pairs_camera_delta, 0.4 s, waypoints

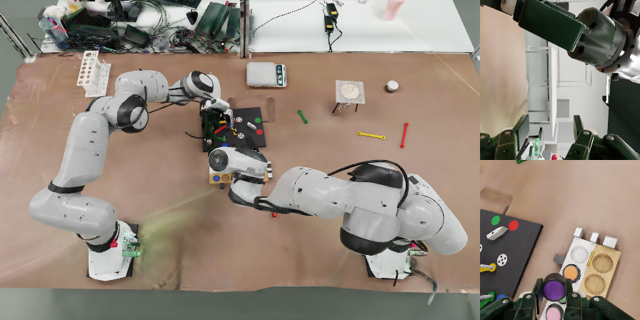R 27 2 1322, 28 -1 96, 45 88 -12, 29. L -117 -32 1270, 2 89 -45, 0 -45 -89, 55. Camera 1286, 0 -45 -89

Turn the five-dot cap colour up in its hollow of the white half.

R: position x=+36 y=+7 z=+18 rotation rx=-14.9 ry=-5.9 rz=+17.5 grip=-29 | L: position x=+0 y=+0 z=+0 rotation rx=+0.0 ry=+0.1 rz=-0.1 grip=+1
